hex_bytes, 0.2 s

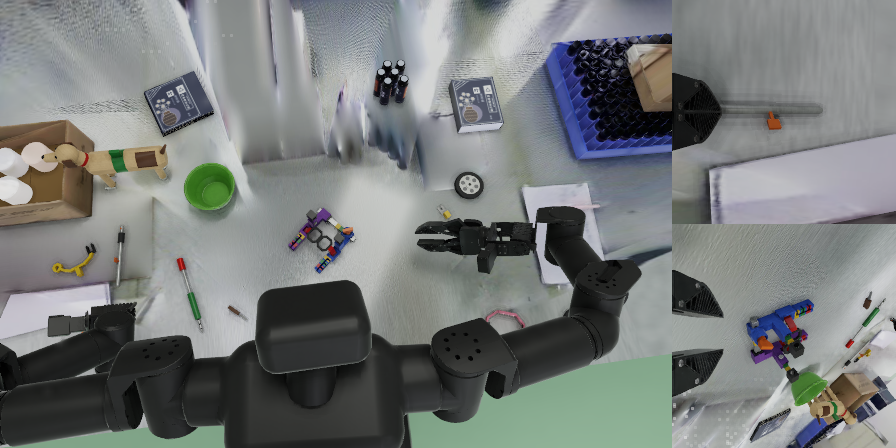R 220 1086 306, -88 46 14, -23 -65 72, 30. L -632 1188 61, -48 87 -8, -16 0 99, 0. Camera 1224, -1 96 30, 100 1 0

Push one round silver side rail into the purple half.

800800800800800800B6F7EB809818800800800FFF
